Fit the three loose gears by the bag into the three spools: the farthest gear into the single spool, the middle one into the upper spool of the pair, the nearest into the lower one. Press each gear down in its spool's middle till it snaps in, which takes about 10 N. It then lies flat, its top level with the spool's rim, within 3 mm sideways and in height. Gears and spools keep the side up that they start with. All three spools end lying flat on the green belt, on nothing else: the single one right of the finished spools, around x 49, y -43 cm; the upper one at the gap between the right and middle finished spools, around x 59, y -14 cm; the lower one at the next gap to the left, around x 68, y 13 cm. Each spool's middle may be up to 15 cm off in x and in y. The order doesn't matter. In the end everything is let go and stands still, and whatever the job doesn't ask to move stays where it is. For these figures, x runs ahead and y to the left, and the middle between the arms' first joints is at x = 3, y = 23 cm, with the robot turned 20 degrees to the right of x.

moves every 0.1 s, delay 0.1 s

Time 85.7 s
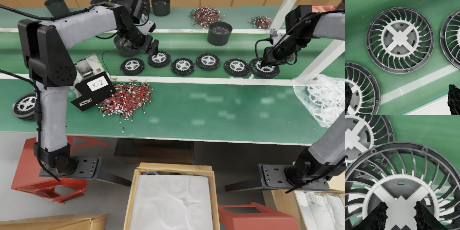C560 R602621386500592540600498505031 L465611405521585548590503456094

R530498530498510501490 L501461504509500495500
R531499529498510501490 L501465503508500496500
R531501527497510501490 L501476502505500497500
R531502526497510501490 L500491501
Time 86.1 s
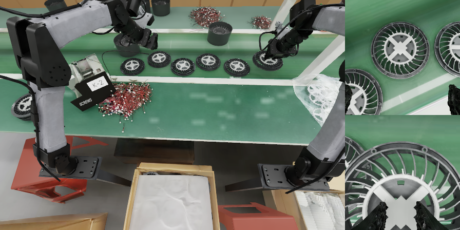C560 R611621399502591541600499498031 L465600406524580555590503457094

R531506525497510501490 L500504501
R531510523496510501490 L499507500
R527520517496509501490 L500507500
R523527511495508501490 L500506500
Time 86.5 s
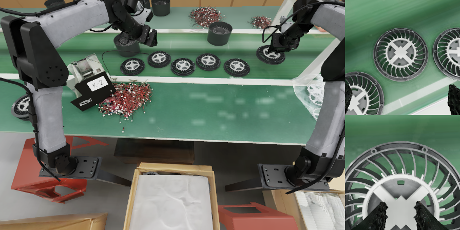C560 R619623411505590542600500490031 L465600406524579556590503457094

R516524501495506500490 L501506500
R511518499496505500490 L501506500
R508512497498504500490 L501506500
R507511498499503500490 L500506500
